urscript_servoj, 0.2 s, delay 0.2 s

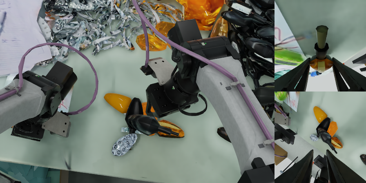R joints 21 93 73 -73 -19 -11, 235 -80 145, -15 29 -94, 50 -80 -33, 31. L joints -19 87 37 -49 -23 70, 190 234 27, 0 41 -91, -100 1 0, 53. Camera 4 -3 839, 36 -4 -93, 13 -99 9
servoj([0.3602, 1.6152, 1.2810, -1.2790, -0.3370, -0.1935]) # right
rq_move(168) # right
servoj([-0.3304, 1.5178, 0.6525, -0.8486, -0.4003, 1.2201]) # left
rq_move(103) # left

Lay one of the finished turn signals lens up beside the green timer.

servoj([0.4369, 1.5807, 1.2269, -1.2328, -0.1624, -0.4972]) # right
rq_move(166) # right
servoj([-0.3257, 1.5433, 0.6277, -0.8401, -0.4536, 1.1947]) # left
rq_move(219) # left
